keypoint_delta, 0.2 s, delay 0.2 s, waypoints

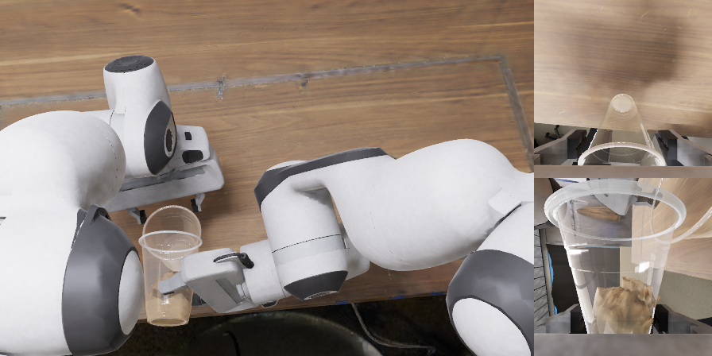R -134 960 265, -96 18 -21, 18 98 2, 70. L -164 1026 426, 10 90 -41, 97 0 23, 78. Camera 1145, 0 90 43, 100 0 0

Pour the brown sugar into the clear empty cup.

R491485512498504512502493483 L500500499499500501499499501
